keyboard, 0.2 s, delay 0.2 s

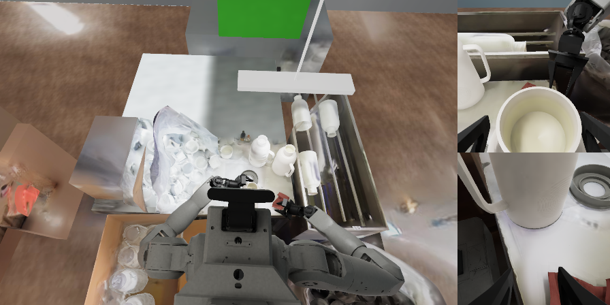R 295 1404 377, -76 58 31, 38 0 92, 41. L 128 1249 446, 94 34 -2, -2 0 -100, 82. Camera 1521, 0 88 47, 100 0 0

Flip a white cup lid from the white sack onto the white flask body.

R> a8 r3 s22 i2 e3 j3 z2 L> a23 r7 s1
